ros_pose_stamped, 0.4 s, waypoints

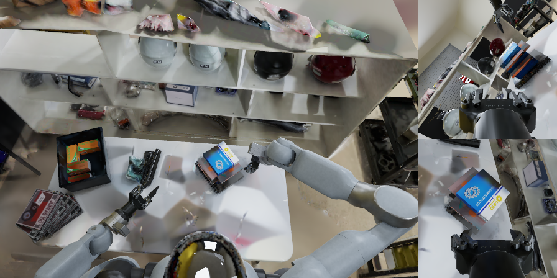R 521 -160 216, 35 28 -90, 93 -24 29, 87. L 382 236 211, 82 -56 -14, -42 -41 -81, 46. Camera -7 -1 1294, 50 1 -87, 5 -100 1
right_pose: {position: {x: 0.5211, y: -0.1598, z: 0.2161}, orientation: {x: 0.754, y: 0.616, z: 0.229, w: 0.003}}
right_gripper: {position: 0.0865}
left_pose: {position: {x: 0.3818, y: 0.2358, z: 0.2115}, orientation: {x: -0.536, y: 0.530, z: -0.646, w: 0.115}}
left_gripper: {position: 0.0462}

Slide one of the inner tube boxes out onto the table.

right_pose: {position: {x: 0.5178, y: -0.1081, z: 0.2171}, orientation: {x: 0.686, y: 0.709, z: 0.162, w: 0.023}}
right_gripper: {position: 0.0851}
left_pose: {position: {x: 0.4164, y: 0.1717, z: 0.1815}, orientation: {x: -0.429, y: 0.592, z: -0.664, w: 0.160}}
left_gripper: {position: 0.0377}
